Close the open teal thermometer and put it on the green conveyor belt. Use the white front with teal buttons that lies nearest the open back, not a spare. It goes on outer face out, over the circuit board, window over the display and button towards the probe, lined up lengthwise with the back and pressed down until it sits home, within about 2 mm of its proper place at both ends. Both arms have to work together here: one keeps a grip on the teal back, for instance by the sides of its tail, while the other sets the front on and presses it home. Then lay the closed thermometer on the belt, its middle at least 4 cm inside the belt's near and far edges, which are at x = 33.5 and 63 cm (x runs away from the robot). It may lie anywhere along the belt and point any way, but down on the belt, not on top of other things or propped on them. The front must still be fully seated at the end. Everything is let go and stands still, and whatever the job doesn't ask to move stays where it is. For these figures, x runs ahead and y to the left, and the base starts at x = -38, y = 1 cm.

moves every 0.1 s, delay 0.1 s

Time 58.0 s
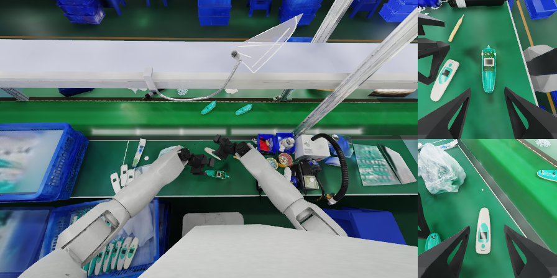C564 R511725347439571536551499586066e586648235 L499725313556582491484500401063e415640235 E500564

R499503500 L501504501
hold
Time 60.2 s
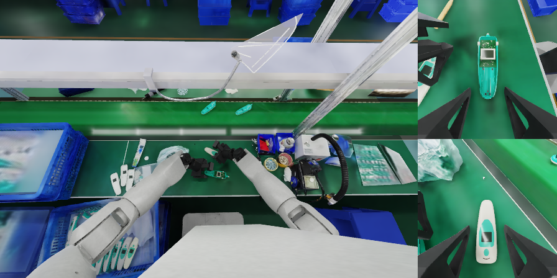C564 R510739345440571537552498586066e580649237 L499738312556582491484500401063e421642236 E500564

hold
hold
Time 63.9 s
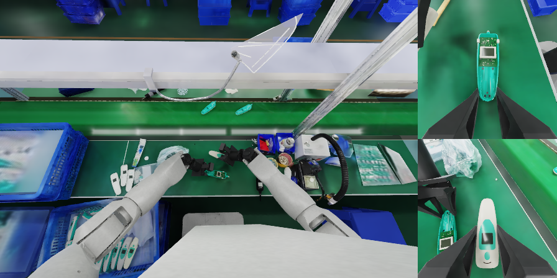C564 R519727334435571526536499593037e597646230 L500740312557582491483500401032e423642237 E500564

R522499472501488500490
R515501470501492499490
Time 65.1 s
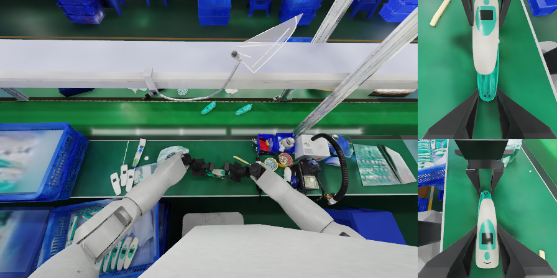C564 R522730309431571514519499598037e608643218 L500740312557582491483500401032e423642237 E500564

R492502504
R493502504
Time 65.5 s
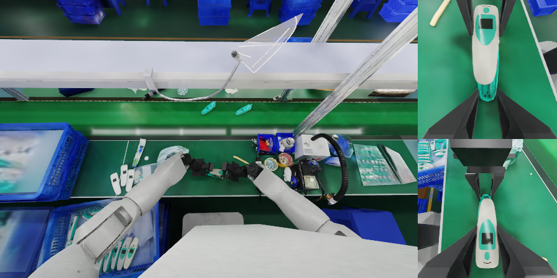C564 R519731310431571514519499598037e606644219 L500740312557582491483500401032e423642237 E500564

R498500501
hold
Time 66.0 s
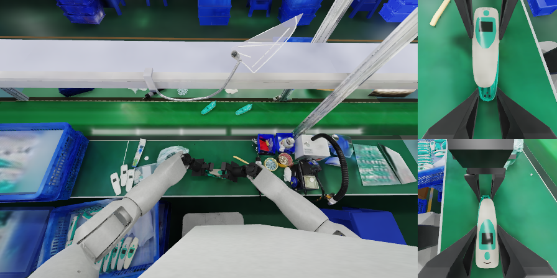C564 R519731310431571514519499598037e605645219 L500740312557582491483500401032e423642237 E500564

R490506500
R492504499
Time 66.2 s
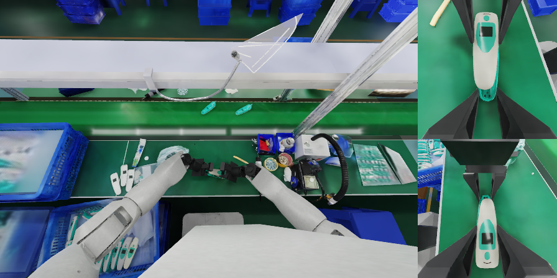C564 R517732310431571514519499598037e604645219 L500740312557582491483500401032e423642237 E500564

R494502501
R494502503
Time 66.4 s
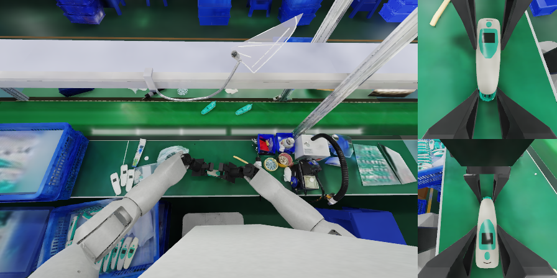C564 R516733310431571514519499598037e603646220 L500740312557582491483500401032e423642237 E500564

R493502503
R491502503
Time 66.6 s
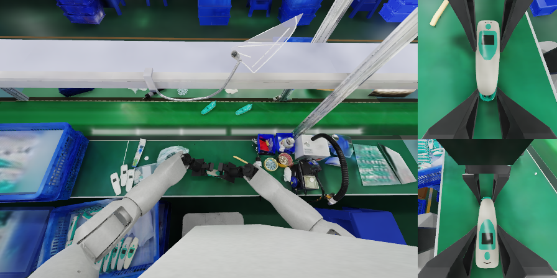C564 R515734310431571514519499598037e602646220 L500740312557582491483500401032e423642237 E500564

R494501502
R498500501
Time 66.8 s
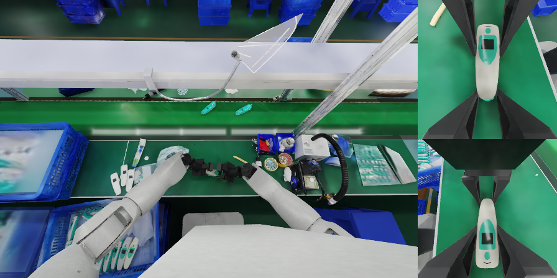C564 R513734310431571514519499598037e601646220 L500740312557582491483500401032e423642237 E500564

hold
hold
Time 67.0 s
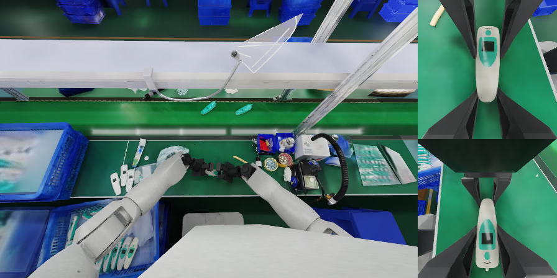C564 R513734310431571514519499598037e600646221 L500740312557582491483500401032e423642237 E500564

hold
R499502501
R498503501
R499504500
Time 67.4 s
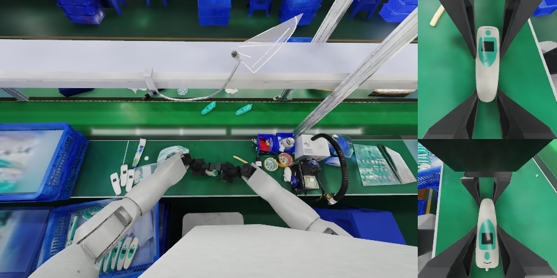C564 R513734310431571514519499598037e600646221 L500740312557582491483500401032e423642237 E500564

R499505501
R500506499
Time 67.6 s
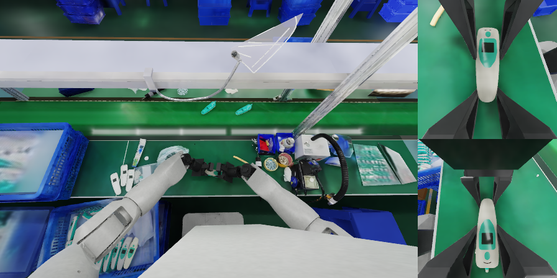C564 R513735310430570514519499598037e600646221 L500740312557582491483500401032e423642237 E500564

R501507498500500498490
R503509496
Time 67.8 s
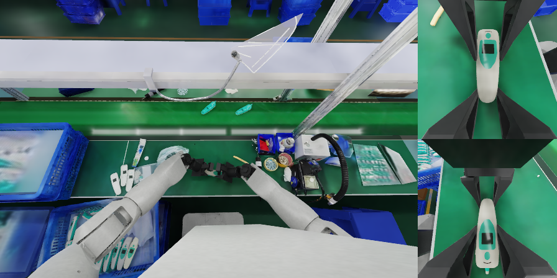C564 R512735310430570514518499598037e600646221 L499740312557582491483500401032e423642237 E500564

R504511495499501497490
R505512494499501497490
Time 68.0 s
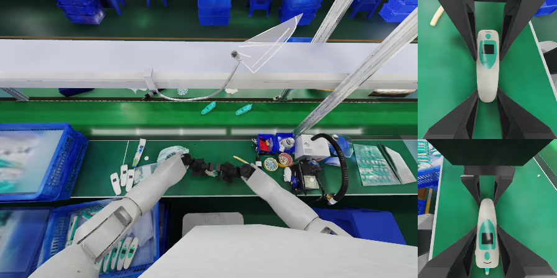C564 R512736310430570514518498598037e600647221 L499740312557582491483500401032e423642237 E500564

R506513493499501496490
R507515491499501496490
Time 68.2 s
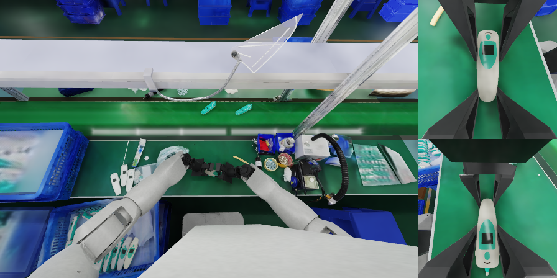C564 R512736310431571514518498598037e599647221 L499740312557582491483500401032e423642237 E500564

R509517489499501495490
R510519488498501495490
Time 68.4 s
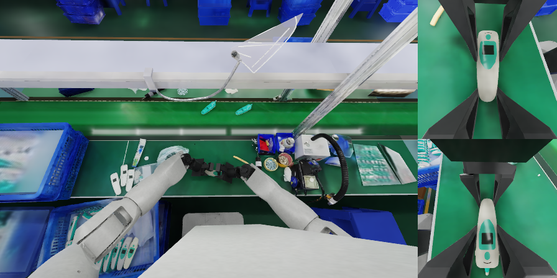C564 R512736310431571515518498598037e599647221 L499740312556582491483500401032e423642237 E500564

R510521487498501495490
R510522486498500494490
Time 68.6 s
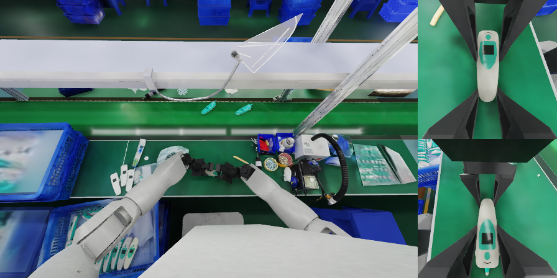C564 R512736310431570515518497598037e599647221 L499740312556582491483500401032e422642237 E500564

R511523486498501494490
R512524485497501494490
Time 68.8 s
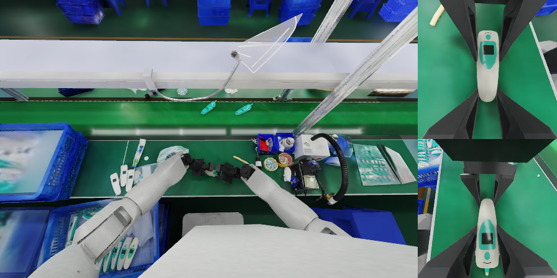C564 R512736310430570515518497598037e599647221 L499740312556582491483500401032e422642237 E500564

R512526485497501493490
R513527484497501493490
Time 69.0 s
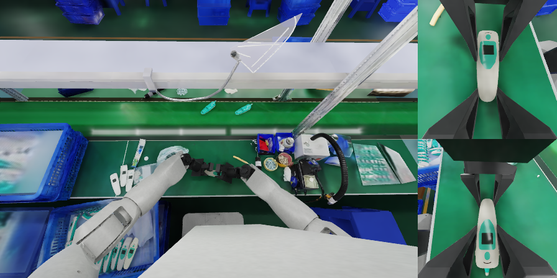C564 R512736310430570515518497598037e599647221 L499740312556582491483500401032e422642237 E500564

R513527484497501493490
R500500500500500500490
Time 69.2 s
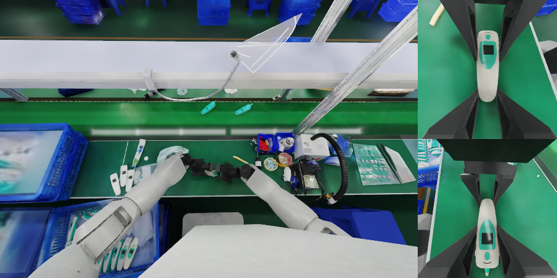C564 R512736310430570515518496598037e599647221 L499741312556582491483500401032e422642237 E500564

hold
R502505497
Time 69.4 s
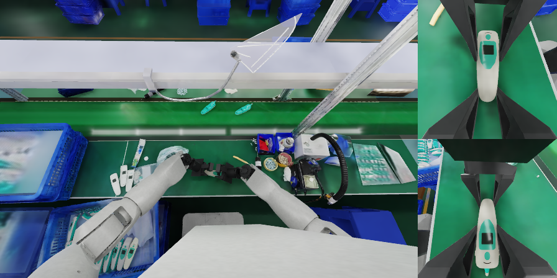C564 R512736310430570515518497598037e599647221 L499741312556582491483500401032e422642237 E500564

R502505497
R502505497499500499517 L500500500500500500490
R502505497499500499517
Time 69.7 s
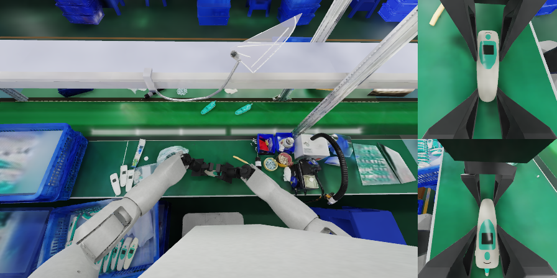C564 R512736310430570515518497598039e599647221 L499740312556582491483500401032e422642237 E500564

R502505497500500499512
hold
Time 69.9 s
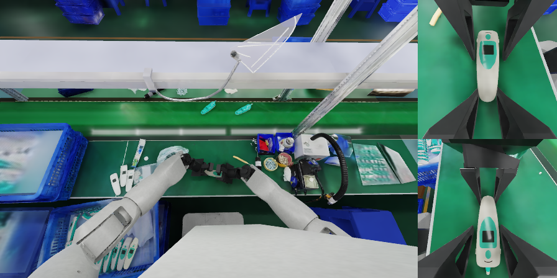C564 R513738310431571515518497598052e599647221 L499740312556582491483500401032e422642237 E500564

hold
hold
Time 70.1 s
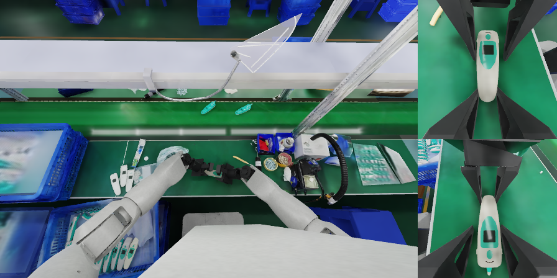C564 R513738309431571515518497598052e599647221 L499740312556582491483500401031e422642237 E500564

hold
R502491500
R505483500
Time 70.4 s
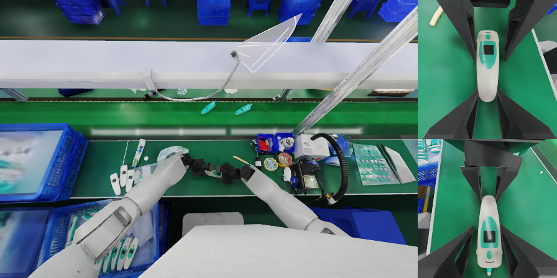C564 R513738309431571515518497598052e600647220 L499740312556582491483500401031e422642237 E500564

R512475497
R524473496
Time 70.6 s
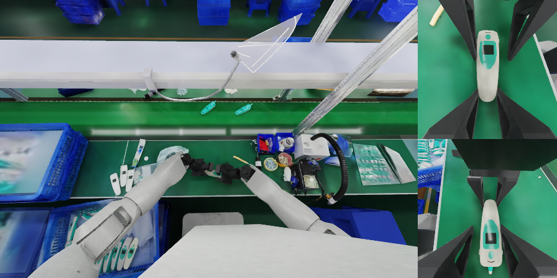C564 R512734308430570515517497598052e601646219 L499740312556582491483500401031e422642237 E500564

R525478496
R526480494 L500494502500498500490
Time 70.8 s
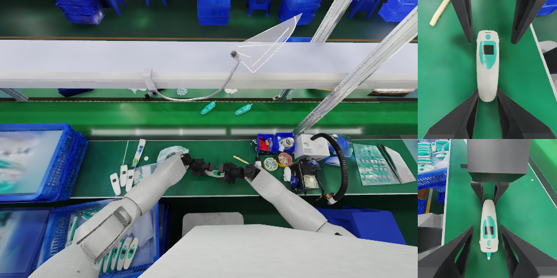C564 R517728308430570515518496598052e606644217 L499740312556582491483500401031e422642237 E500564

R526477493 L500487505500497500490
R522478494 L500485505500497500490
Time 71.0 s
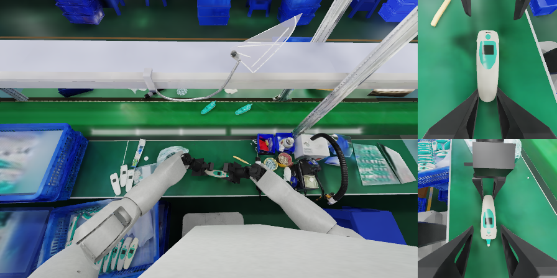C564 R522724308431570515518497598052e611642215 L500739313556582491484500401031e422642237 E500564

R518485495 L498478510500494500490
R515489497 L495473514500491500490
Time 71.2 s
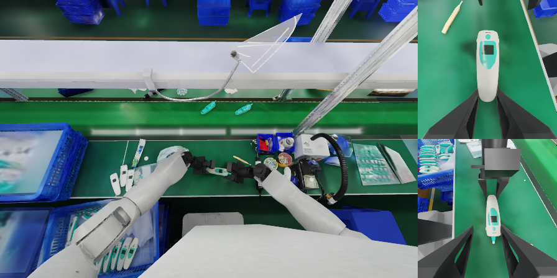C564 R525719307430570515518496598052e615640213 L501735315557582494487501401031e421642236 E500564

R512492496 L496472514500491500490
R506495498 L497480521500489500490
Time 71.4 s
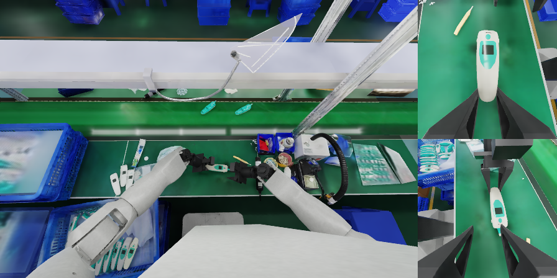C564 R528718306431570515518496598052e618639213 L500730318557582498494501400031e420642235 E500564

R503498499 L498487529499486499490
L499492525500488499490
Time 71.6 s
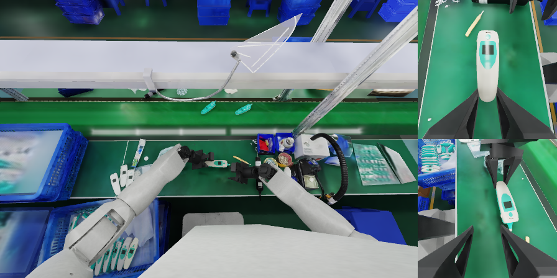C564 R529717306431570515518496598052e619638212 L499726323557582502502501400031e419641235 E500564

L502497525500488500490
L501500530499486500490
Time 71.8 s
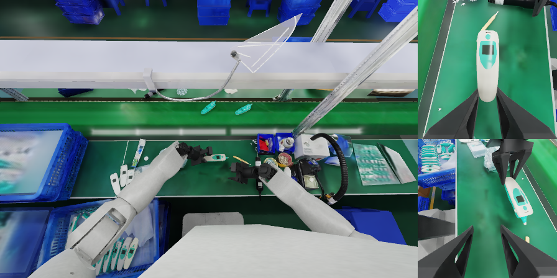C564 R529717306431570515518496598052e619638212 L498725329556582508512502401031e421642236 E500564

L503500527499489499490
L501500529500489499490
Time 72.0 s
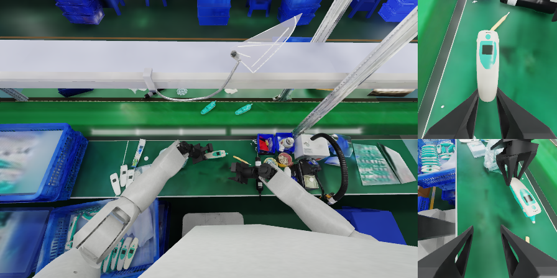C564 R529717306431570515518497598052e619638212 L498726334555583512521500402031e424643237 E500564

L499500536500486500490
L500499532500488499490
